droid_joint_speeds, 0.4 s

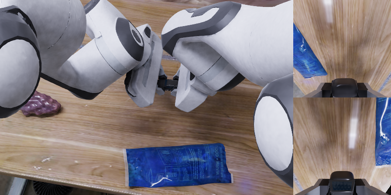R joints 13 24 8 -119 47 145 116, 551 5 144, -1 50 -87, -100 -1 0, 29. L joints 7 24 -23 -122 -47 145 -19, 550 43 141, 0 -58 -82, 100 0 0, 29. Camera -14 -14 884, 57 10 -82, 17 -99 0

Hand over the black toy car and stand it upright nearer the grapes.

[0.00, -0.02, 0.00, -0.01, 0.00, -0.01, 0.00, 0.18, 0.00, -0.01, 0.00, -0.01, 0.00, -0.01, 0.00, 1.00]
